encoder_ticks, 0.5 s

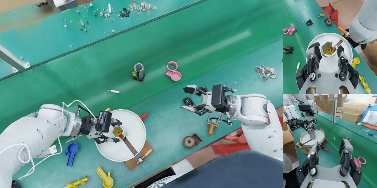R joints 64 64 -56 -131 -26 -54 36, 321 -224 307, 62 78 -9, 79 -62 0, 68. L joints -34 -77 74 -87 43 -34 65, 325 56 226, -45 -74 -50, -86 51 2, 52. Camera 216 4 910, 29 -14 -95, -44 -90 0
2781,2775,1414,558,1752,1433,2459,68,1660,1177,2889,1059,2538,1664,2782,52

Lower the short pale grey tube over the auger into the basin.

2781,2775,1414,558,1752,1433,2459,68,1686,1172,2888,1075,2540,1675,2780,12
